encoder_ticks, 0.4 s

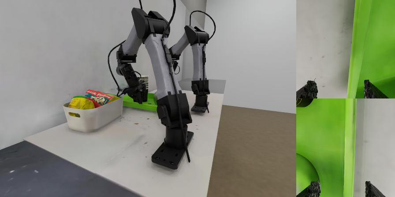R joints -38 99 68 -63 -27 -37, 273 -346 92, 23 38 -90, 0 -92 -39, 39. L joints -33 117 88 -63 25 -31, 271 -32 72, -27 -33 -90, 1 -94 34, 40. Camera -113 624 265, 45 -86 -24, -88 -47 1
1614,3171,2819,1335,1746,1630,39,1671,3378,3044,1330,2333,1695,40

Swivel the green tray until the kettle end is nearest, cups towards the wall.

1581,3179,2983,1165,1752,1594,70,1692,3312,3161,1176,2343,1716,70
